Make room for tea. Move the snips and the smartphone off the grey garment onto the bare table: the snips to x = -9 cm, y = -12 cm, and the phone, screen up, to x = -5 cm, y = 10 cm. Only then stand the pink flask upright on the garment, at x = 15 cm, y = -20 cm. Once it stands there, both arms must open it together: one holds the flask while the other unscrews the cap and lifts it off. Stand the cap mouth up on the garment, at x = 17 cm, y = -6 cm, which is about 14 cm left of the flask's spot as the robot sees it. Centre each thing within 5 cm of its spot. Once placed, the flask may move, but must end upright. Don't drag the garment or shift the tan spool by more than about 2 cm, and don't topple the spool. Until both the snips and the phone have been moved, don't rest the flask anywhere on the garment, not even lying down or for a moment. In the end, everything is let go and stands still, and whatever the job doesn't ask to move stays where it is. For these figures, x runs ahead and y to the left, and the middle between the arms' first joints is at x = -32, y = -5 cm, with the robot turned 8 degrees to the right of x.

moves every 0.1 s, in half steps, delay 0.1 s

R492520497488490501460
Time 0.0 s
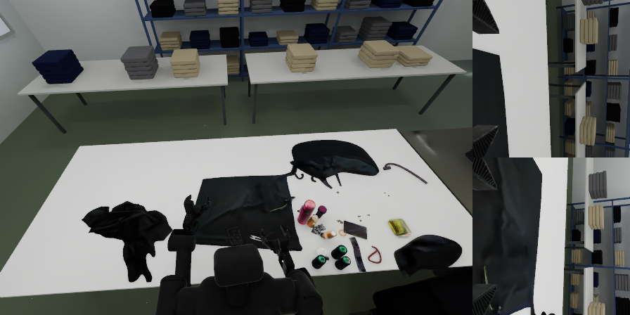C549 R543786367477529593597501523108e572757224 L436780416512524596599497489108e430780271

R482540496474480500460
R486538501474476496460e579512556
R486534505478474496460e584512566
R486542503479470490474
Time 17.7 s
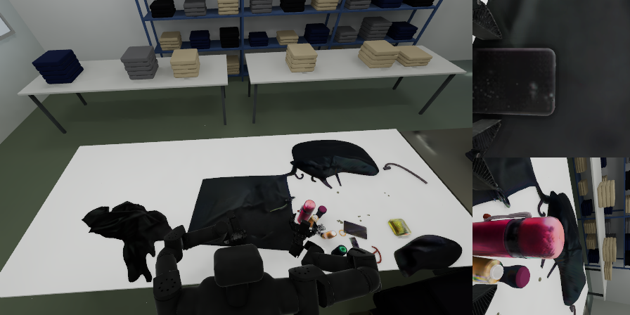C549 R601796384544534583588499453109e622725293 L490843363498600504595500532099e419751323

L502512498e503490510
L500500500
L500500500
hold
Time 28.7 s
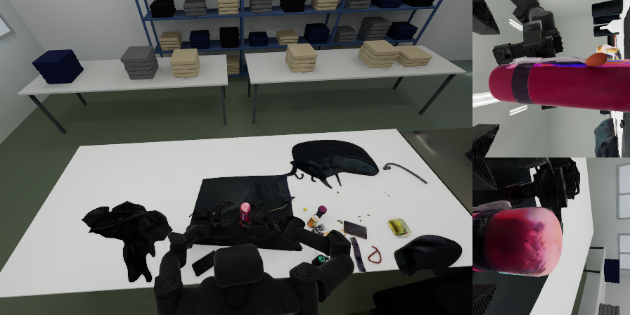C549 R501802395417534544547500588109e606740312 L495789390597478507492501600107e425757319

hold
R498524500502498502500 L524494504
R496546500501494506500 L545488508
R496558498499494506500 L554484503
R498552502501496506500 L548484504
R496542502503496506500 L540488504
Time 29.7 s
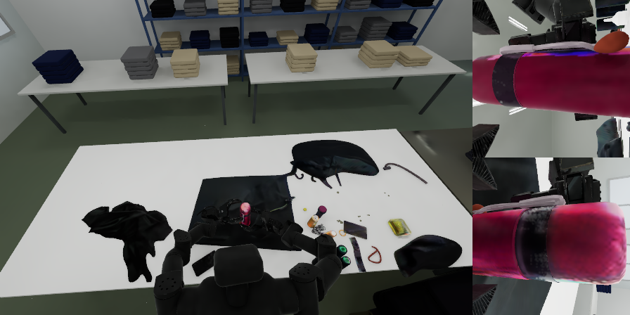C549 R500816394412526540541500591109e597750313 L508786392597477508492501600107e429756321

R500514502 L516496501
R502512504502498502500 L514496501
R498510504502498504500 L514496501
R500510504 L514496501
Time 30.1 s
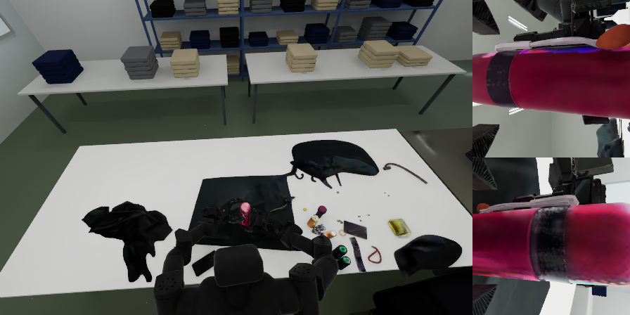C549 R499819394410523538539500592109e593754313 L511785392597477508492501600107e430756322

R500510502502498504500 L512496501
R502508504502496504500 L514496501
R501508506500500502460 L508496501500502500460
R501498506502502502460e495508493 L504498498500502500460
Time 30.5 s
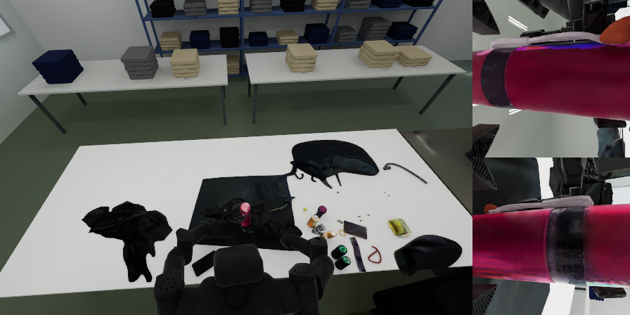C549 R499821394409522536537500593104e589757313 L513784392597477508492501600103e431756322

R500496504502502502460 L502498500500500500460
R502498504500502500460 L502498500502500500460
R502498504500500500471 L500498500502502500472
R500500500500500500476 L500500500500500500480
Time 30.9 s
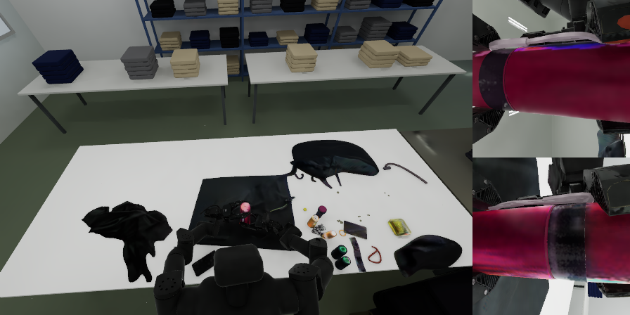C549 R499821395409521537538500593068e589757313 L514784392597477507493500600064e432756322

R500500500500500500476 L500500500500500500480
R500498500500500500476 L500500500500500500480
hold
L500500504500484500490
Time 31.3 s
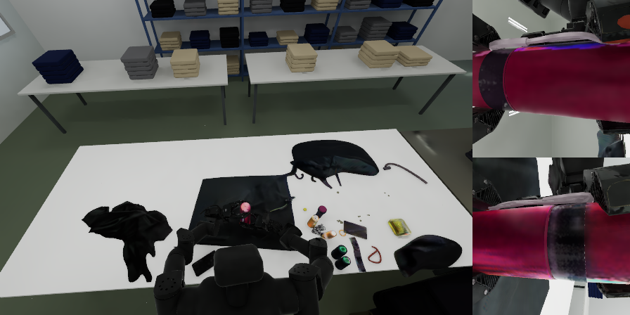C549 R499821395409521537538500593068e589757313 L514784392597477507492500600064e431756322

L499500510500466500490
R496500498 L495500506500462500490
R496500498 L493500505500462500490
R496500498 L493500505498464500490
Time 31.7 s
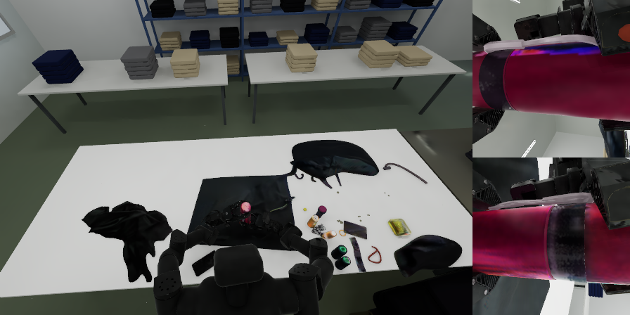C549 R500821395410521537538500592068e589757313 L514784395591477534465500594064e420755320

R496500498 L493500505498464500490
L493500505500462500490
L493500505500462500490
L493500505500462500490
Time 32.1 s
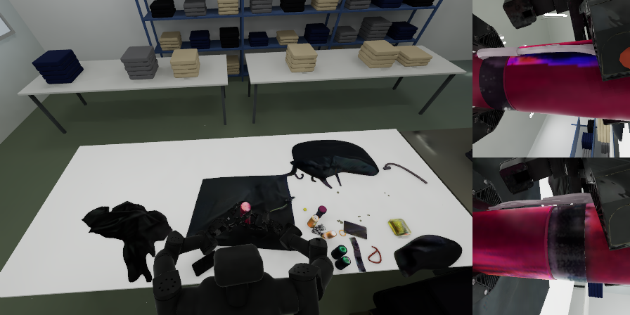C549 R499821395410521537538500593068e589757313 L512784397578477559440500580064e416754318

L493500505500464500490
L495500506498464500490
L493500505498462500490
L493500505498462500490
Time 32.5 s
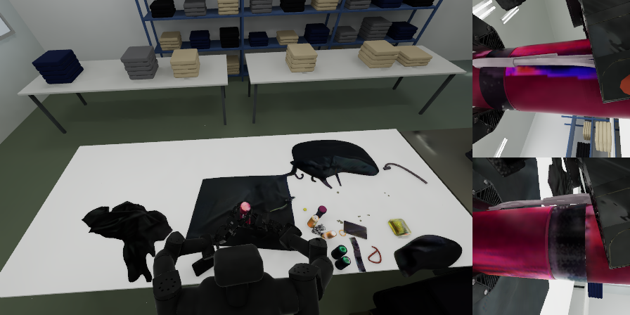C549 R499821395409521537538500593068e589757313 L510784398558478578420500560064e416755318

L494500503500462500490
L494500503500460498490e526526484
L494500503498460498490e532528483
L494500503498460498490
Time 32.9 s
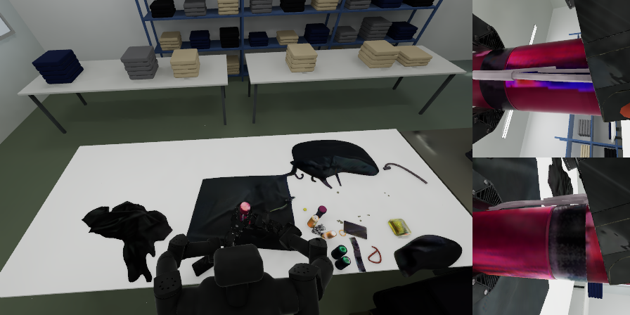C549 R499821395409521537538500593068e589757313 L508784399533477592406500534064e421758316

L494500501500462500490
L494500501500462500490
L494500501498462500490
L498494500498478500490
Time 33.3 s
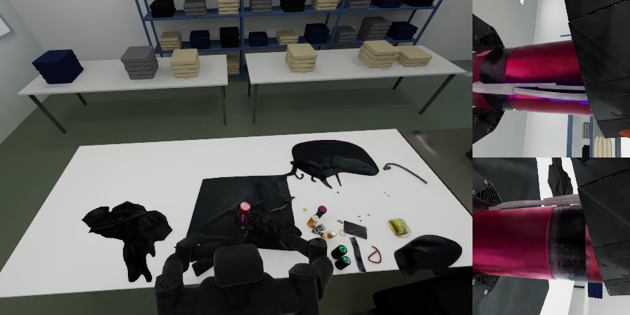C549 R499821395409521537538500593068e589757313 L506784400505478597400500505064e429762315

L502484500e501506492
L500488500e493506491
L498488500
L500484500
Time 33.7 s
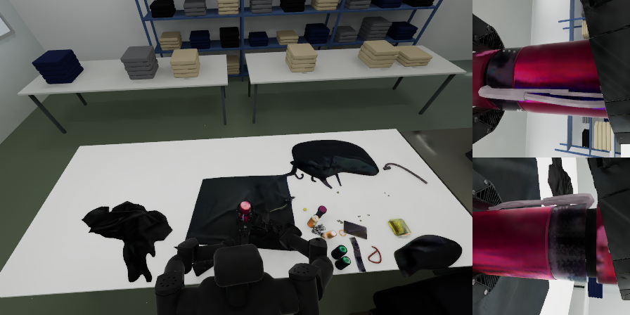C549 R499821395409521537538500593068e589757313 L506782400503478598400500503064e431763314

L500488500
L500486502
L498482502
L500486500
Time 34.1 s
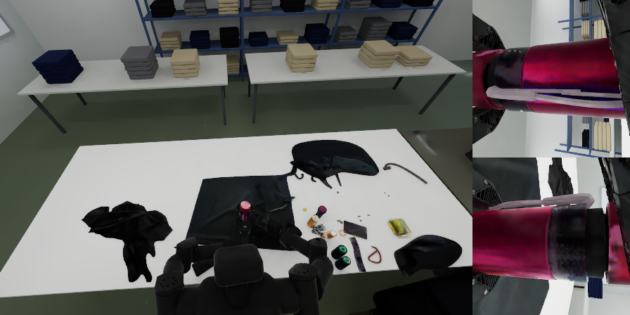C549 R499821395409521537538500593068e589757313 L506780399503478598400500503064e430762315

L500494500
hold
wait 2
L490474499500502498490
L480450498
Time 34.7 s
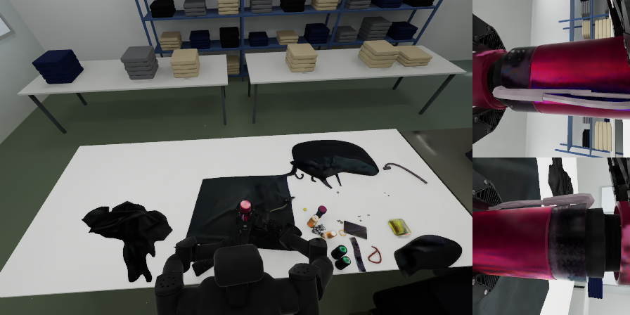C549 R499821395409521537538500593068e589757313 L506777399504479598400500504064e425761315

L456458498493512487490
L442478497488520479490
L430506496486520479490
L436518492486522477490
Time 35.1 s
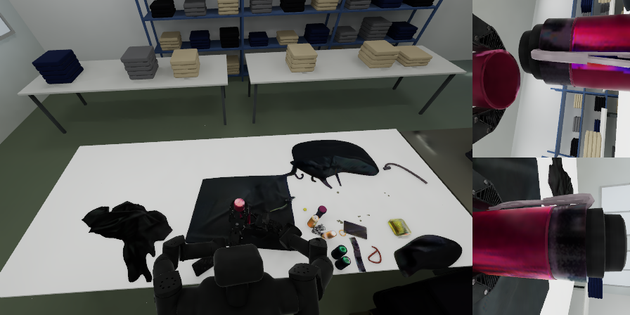C549 R499821395409521537538500593068e589757313 L495772399513485598402513515064e412756313

R500498500500500500540 L442536493484522476490
R500498500500500500540 L447548491484522478490
R502500500500500500536 L453556492484522478490e456502456
R504502500500500500519 L454562494484522478490e464504458
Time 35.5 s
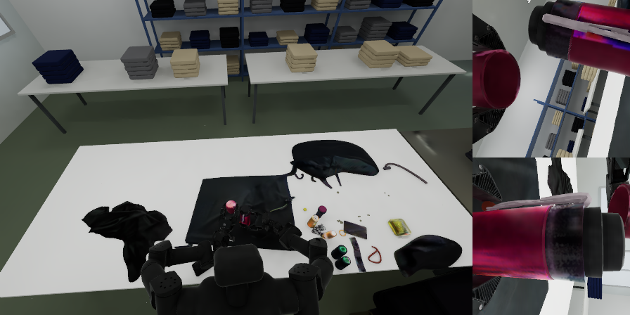C549 R499821395409521537537500593102e589757313 L485780398528492596410532529064e400754307

R502500500500500500506 L456562494484522478490
L456560494484522478490
R527492488 L472538493469514447490
R554488479 L490516495455508426490
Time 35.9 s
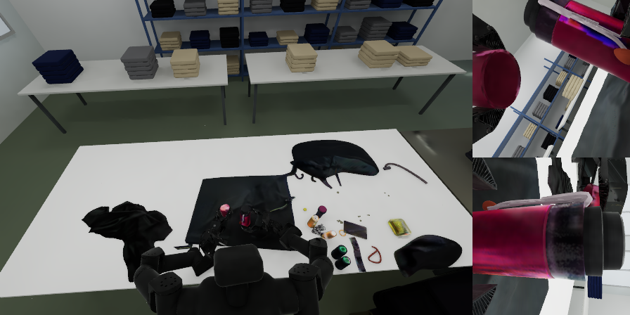C549 R500820394409520536537500593108e591756312 L476792398540499591426558533064e394754300

R542494484 L509494493471504443490
R534486483 L502490496468502439490
R540472478 L500500496450504415490
R552470483 L500490498445502404490
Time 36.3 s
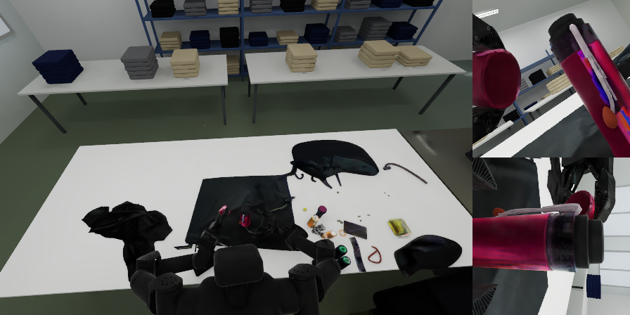C549 R510816391409521537537500593108e598752309 L477793397544505589468594511064e390754295

R540468484 L500488500441498402490
R525466486 L500486502441496404490
R523470490 L496488504442494408490
R517472494 L494490503442492410490
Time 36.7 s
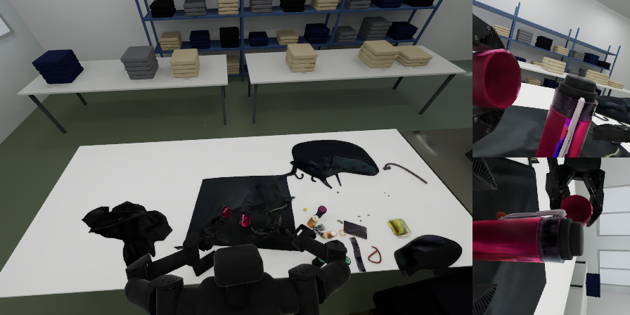C549 R516810388409521536537500593108e606747306 L479792396549513586537587466064e387753289

R513474495 L492496503440490412490
R510476497 L494526503457490440490e517528471
R510478499 L494556501475492466490e526536478
R508482501 L498576496477496472490
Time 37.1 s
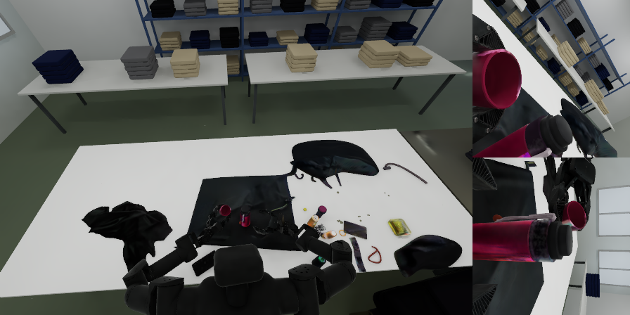C549 R519806386409521536537500593108e609743305 L478796397551516584571546448064e389757285

R506484501 L496574500476496474490
R504490500 L496570502476494474490
R502494502 L498570498476494474490
R500496502 L498572498477496472490
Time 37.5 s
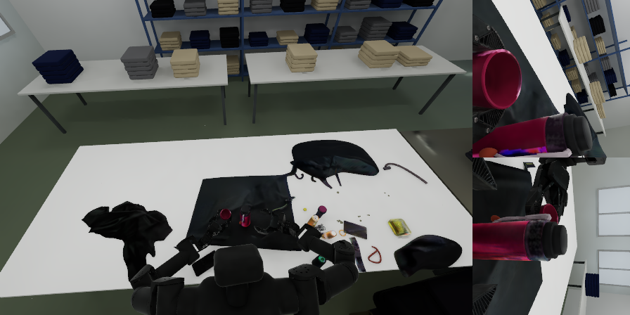C549 R519804386409521536537500593108e611741304 L478810397553520583580522444064e395763283

R500496502 L498572500477496472490
L496572500482494480490
L498570498487496487490
L498564498493498493490
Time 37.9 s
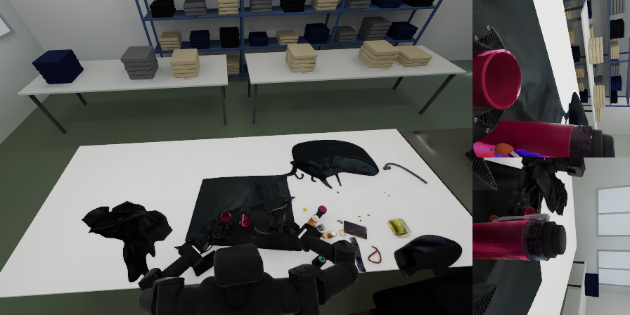C549 R519804386409521536537500593108e611741304 L478823396555522581583501444064e402768283

L496556500e542524498
L498540500e534518497
L496530498
L496514500500500500530
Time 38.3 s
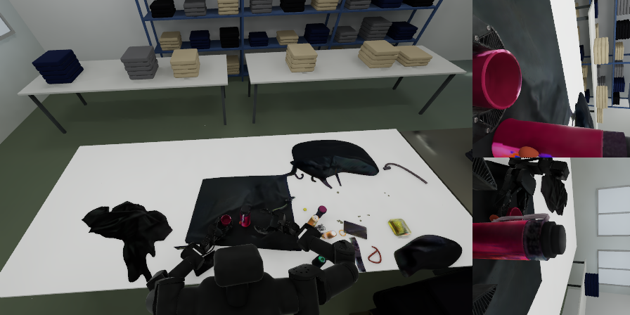C549 R519804386409521536537500593108e611741304 L478832397554523581583500444064e408772283

L500504498500500500530
L500500500500500500526
L500502500500500500511
L496474496
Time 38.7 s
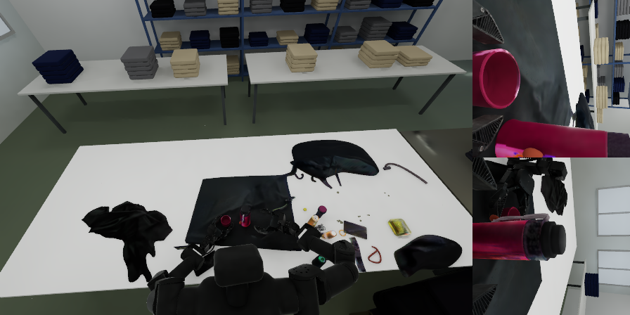C549 R519804386409521537537500593108e611741304 L478832396554523581583500444092e408771283

L495442491
L495428489
L499450490
L497462488
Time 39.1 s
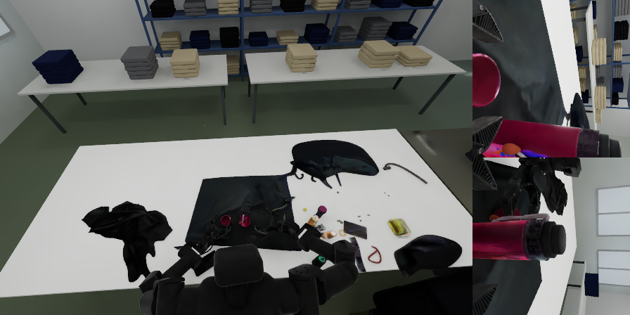C549 R519804386409521537537500593108e611741304 L477820395554522581583500444093e400768280

L491468487
L491468487
L495476489
L497482492
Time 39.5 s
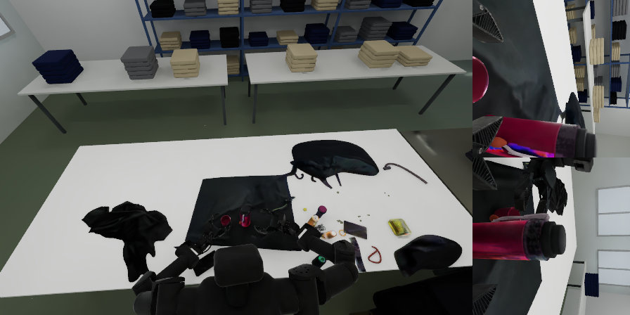C549 R519804386409521537537500593108e611741304 L476814393555522581583500444093e395765278

L495486493
L495488493
L497490494
L497490494
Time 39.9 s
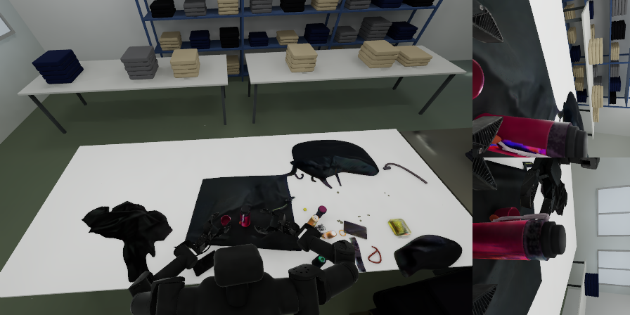C549 R519804386409521537537500593108e611741304 L475811392555522581583500444093e393763278

L497490494
L496494496
hold
hold
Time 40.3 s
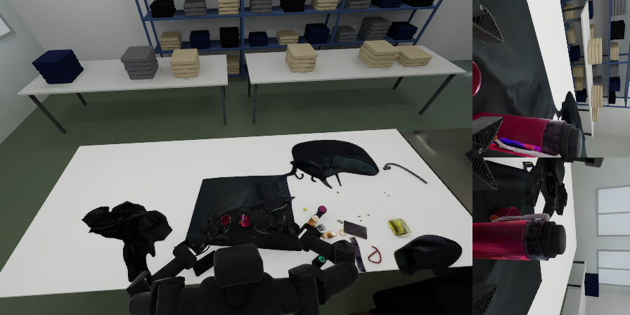C549 R519804386409521537537500593108e611741304 L475809391555522581583500444093e392762277

L498504498
hold
hold
hold
hold
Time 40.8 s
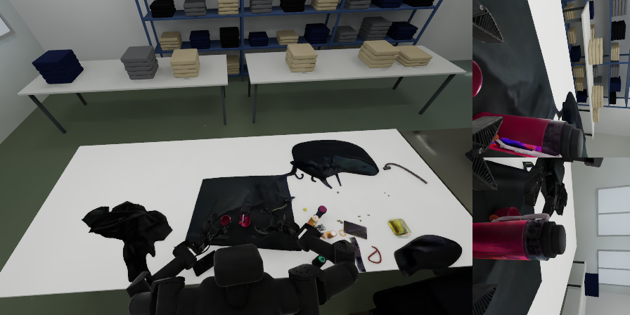C549 R519804386409521537537500593108e611741304 L474809391554523581583500444093e392762277

hold
hold
hold
hold
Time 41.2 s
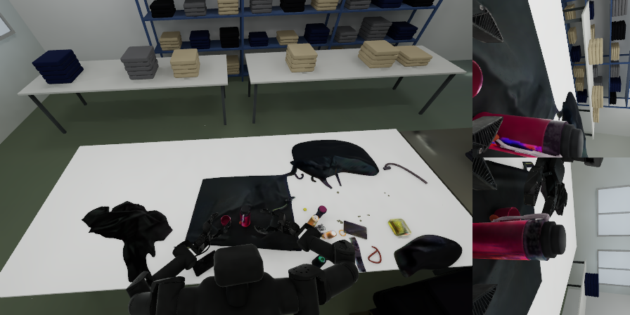C549 R519804386409521537537500593108e611741304 L474809391554523581583500444093e392762277

hold
hold
hold
hold
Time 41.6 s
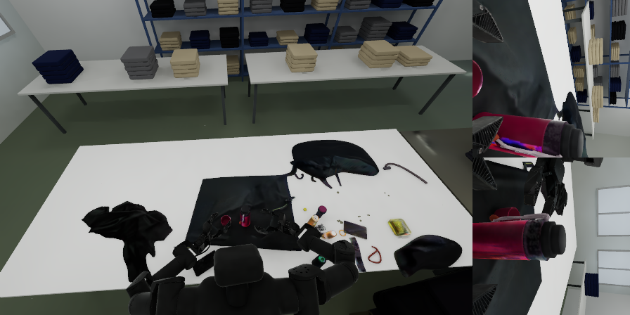C549 R519804386409521537537500593108e611741304 L474809391554523581583500444093e392762277

hold
hold
hold
hold
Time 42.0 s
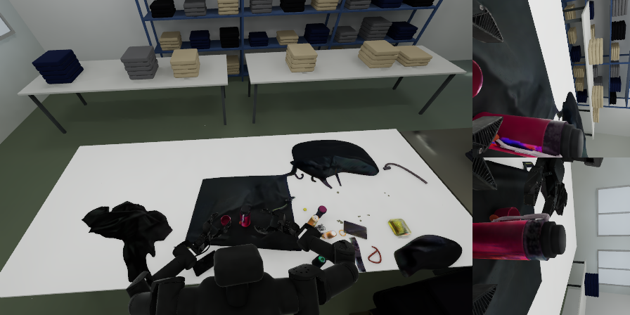C549 R519804386409521537537500593108e611741304 L474809391554523581583500444093e392762277

done
